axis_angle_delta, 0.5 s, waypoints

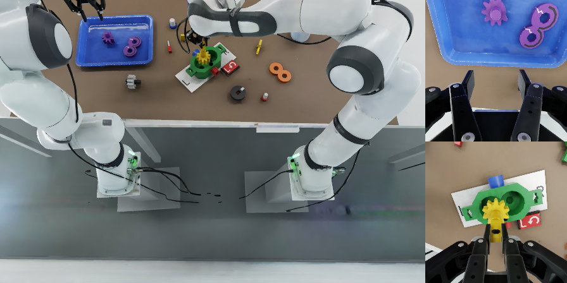R 379 46 173, 2 0 -100, 49 -87 1, 17. L 472 467 191, -25 -3 -97, 11 -99 0, 58. Camera -281 14 1001, 31 -1 -95, 1 -100 1

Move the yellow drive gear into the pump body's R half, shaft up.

right position: 1.4 -1.0 3.2; rotation: 0.01 0.04 -1.00 28.9; gripper: 0.0
left gripper: 5.8
